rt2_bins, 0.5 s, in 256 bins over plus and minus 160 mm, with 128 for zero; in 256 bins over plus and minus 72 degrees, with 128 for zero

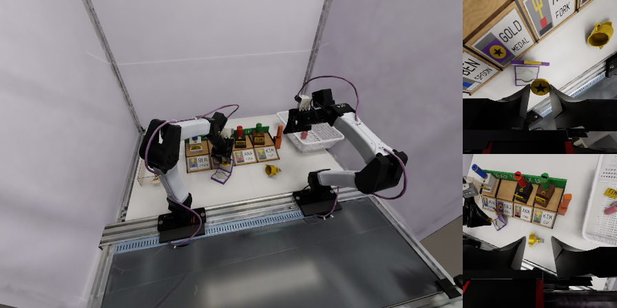R 227 -235 242, 72 36 -59, 30 -93 -20, 59. L 218 77 110, 17 -41 -90, -52 -81 27, 43. Camera -432 176 756, 72 -14 -68, -19 -98 0

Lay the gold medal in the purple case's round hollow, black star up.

0 130 89 135 112 140 109 85 118 130 94 136 126 120 255
